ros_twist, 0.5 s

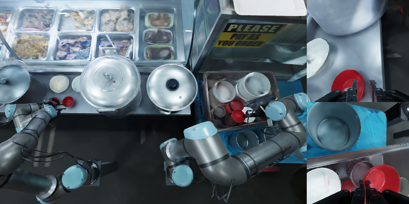R 331 -693 253, 0 32 -95, -1 95 32, 4. L 451 508 70, 30 -55 -78, -95 -9 -31, 25. Camera 112 -132 1242, 30 -1 -95, -1 -100 0

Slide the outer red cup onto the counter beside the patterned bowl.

right_twist: {linear: {x: -0.001, y: -0.001, z: 0.002}, angular: {x: 0.00, y: 0.00, z: 0.00}}
right_gripper: {position: 0.000}
left_twist: {linear: {x: 0.015, y: -0.036, z: 0.064}, angular: {x: 0.02, y: -0.02, z: -0.07}}
left_gripper: {position: 0.026}
